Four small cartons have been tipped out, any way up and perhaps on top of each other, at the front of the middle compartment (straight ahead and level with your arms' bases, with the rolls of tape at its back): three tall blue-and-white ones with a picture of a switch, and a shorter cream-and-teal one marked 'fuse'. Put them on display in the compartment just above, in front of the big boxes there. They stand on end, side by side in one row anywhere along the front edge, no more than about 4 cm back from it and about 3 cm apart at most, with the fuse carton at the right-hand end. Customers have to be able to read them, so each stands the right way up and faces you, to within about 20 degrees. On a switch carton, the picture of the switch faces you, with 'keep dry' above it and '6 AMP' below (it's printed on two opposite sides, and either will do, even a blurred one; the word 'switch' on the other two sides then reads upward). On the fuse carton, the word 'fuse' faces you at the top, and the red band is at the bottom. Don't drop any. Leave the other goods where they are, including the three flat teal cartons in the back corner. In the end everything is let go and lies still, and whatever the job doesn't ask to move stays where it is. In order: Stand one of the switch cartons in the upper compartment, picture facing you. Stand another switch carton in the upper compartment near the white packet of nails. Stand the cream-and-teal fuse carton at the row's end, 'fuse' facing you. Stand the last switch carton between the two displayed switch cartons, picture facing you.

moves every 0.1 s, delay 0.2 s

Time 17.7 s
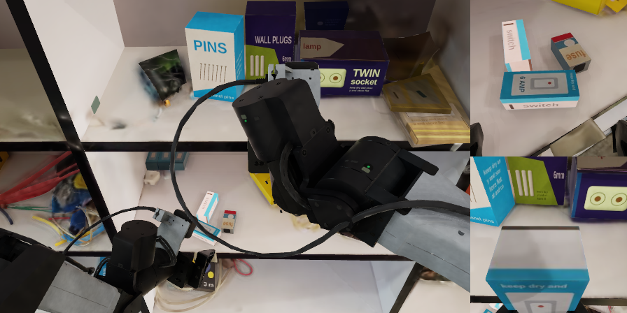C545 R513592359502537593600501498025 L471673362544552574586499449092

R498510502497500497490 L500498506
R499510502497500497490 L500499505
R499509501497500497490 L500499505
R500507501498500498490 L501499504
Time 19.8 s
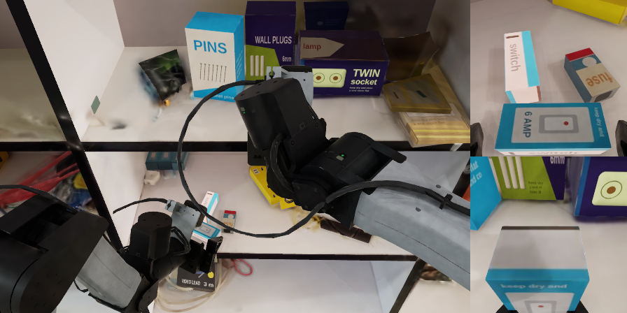C545 R513600369504540592600500495025 L475678373541549577588501452092

R498500503 L501503498
R498501503
R497501502
R497501502
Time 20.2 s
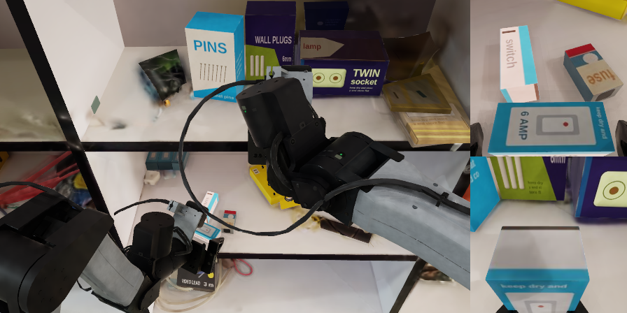C545 R513600370504540592600500496025 L475679373541550576588500452092

R498501502
R498501502
hold
hold
hold
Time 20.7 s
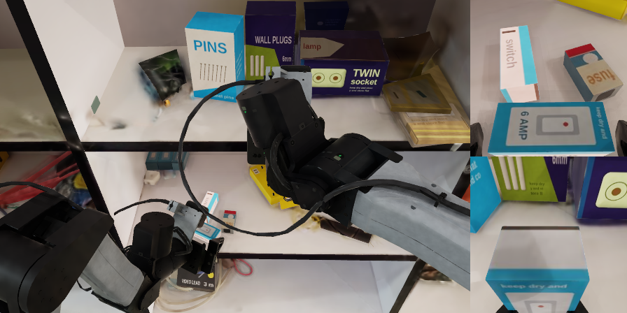C545 R513600370504539592600500496025 L475679373541550576588500452092

hold
hold
R500501499500500500530 L500501500499501500460
R500501499500500500530 L500501500499501500460
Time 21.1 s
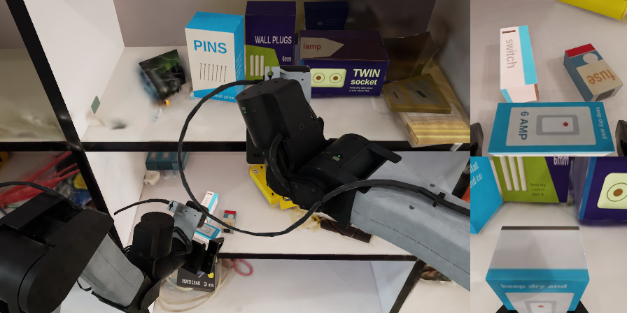C545 R513600370503539592600501496025 L475679373541550576588500452092

R500500499500500500525 L500500500500500500460
L501500499500500501460
L500500500500500501460
L499500500500500501460
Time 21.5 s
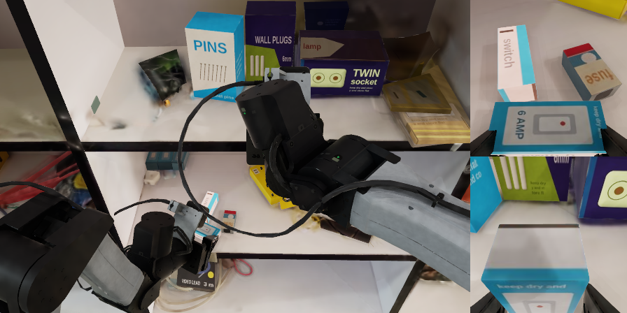C545 R513601370503539592600500496053 L476679372542550576587500452061

hold
R503498495500502500500 L496501495498499502490
R506497490499503500500 L493501491496499503490
R507495485499503500500 L494499489495499502490
R508493481499503500500 L495497487496499501490
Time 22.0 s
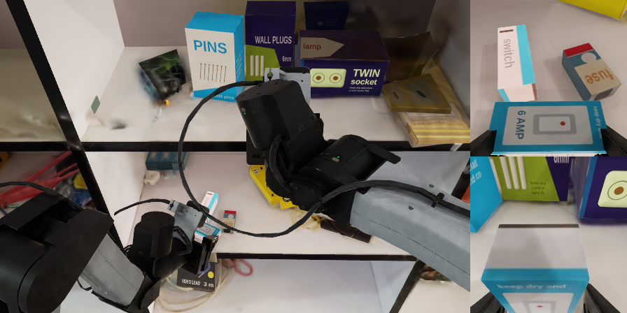C545 R513601370504539592600500496053 L475679372542551575587500452061

R503486471501500502500 L500490481495499497490
R500481463502497503500 L504483475493500493490
R497490461504490505500 L515473471488501481490
R496500464506484506500 L524468469484502470490
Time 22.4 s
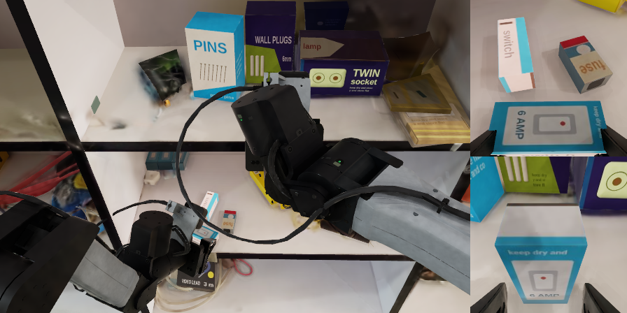C545 R511600364502540592600501498053 L475676368542554573588497452061

R497513469506480506500 L528472468480504465490
R492515473507477506500 L530477467477505464490
R490512472508476506500 L530477468475506465490
R490510470510475507500 L530472469475506465490
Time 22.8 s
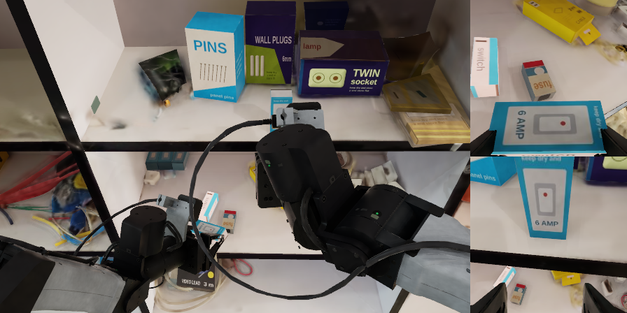C545 R513606354489539591599503511053 L481666362556549567583470452061

R491508467512474508500 L529466469475507465490
R492508465513473509500 L529462469475507465490
R492510463515473509500 L528458468474509466490
R493512463516472509500 L528455467475510466490
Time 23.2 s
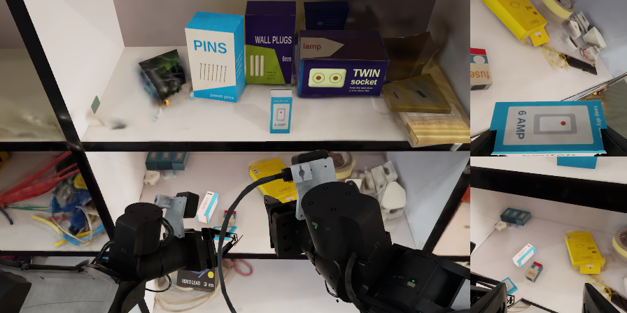C545 R512617344467535588594505534053 L489657355574540554564435460061

R493516463515473507500 L527450467476511467490
R493517463514473506500 L527446467478512467490
R485508479510479504500 L523451469480512472490
R480502496507485502500 L519456472483511476490
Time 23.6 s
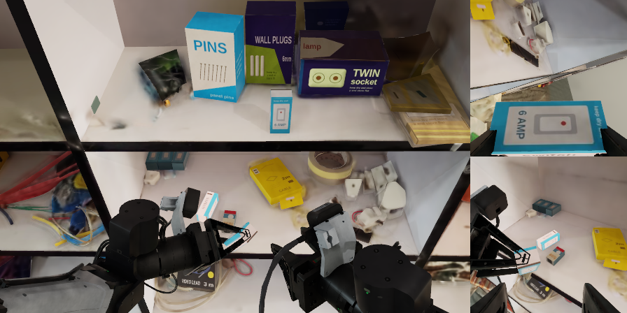C545 R514631331443525578581504558053 L498644345590524537534408478061

R479496507504491502500 L512471481489508484490
R485498509502496501500 L507481488495505490490
R491490505502498502500 L503489493499503494490
R494481504504499504500 L501492495501502496490
